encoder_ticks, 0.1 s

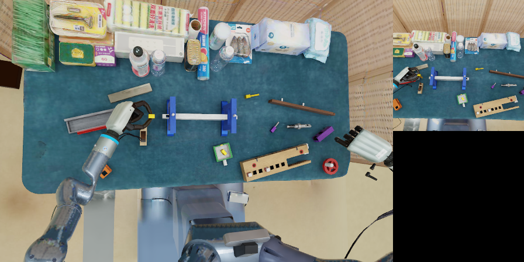R joints 14 -72 87 -30 -31 -98 -131, 345 -428 239, 4 7 -100, 34 94 8, 30, tips -18 96 117, -36 120 140, -40 78 98, -55 78 85, -68 79 71. L joints -31 -73 -10 -71 100 48 -71, 431 243 158, -1 -94 -34, 100 -1 1, 13, tips -7 100 110, 11 112 144, 17 79 86, 33 80 75, 51 81 70. Camera 352 246 948, 4 -20 -98, -1 -98 20
2209,1233,3038,1702,1691,935,556,30,-18,96,117,-36,120,140,-40,78,98,-55,78,85,-68,79,71,1698,1218,1937,1236,3188,2595,1243,13,-7,100,110,11,112,144,17,79,86,33,80,75,51,81,70

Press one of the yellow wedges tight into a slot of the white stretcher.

2209,1233,3038,1702,1691,935,556,36,-17,97,116,-36,120,140,-40,78,98,-55,78,85,-68,79,71,1673,1163,1945,1318,3206,2621,1153,0,-7,100,111,11,111,143,17,79,86,33,80,75,51,81,70
